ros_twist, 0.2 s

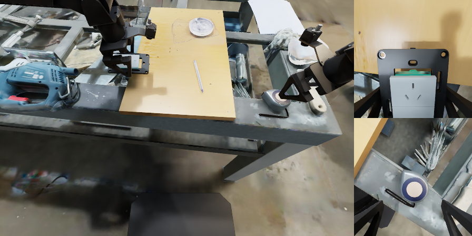R 489 -286 70, 29 16 -94, 47 -88 -1, 86. L 594 168 63, 4 -12 -99, -100 -5 -3, 82. Base. Camera 218 26 389, 50 0 -87, 0 -100 0

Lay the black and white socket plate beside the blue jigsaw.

right_twist: {linear: {x: 0.000, y: 0.000, z: 0.000}, angular: {x: 0.00, y: 0.00, z: 0.00}}
right_gripper: {position: 0.085}
left_twist: {linear: {x: -0.036, y: 0.086, z: -0.005}, angular: {x: -0.16, y: -0.01, z: 1.04}}
left_gripper: {position: 0.072}
cmd_vel: {linear: {x: 0.000, y: 0.000}, angular: {z: 0.00}}
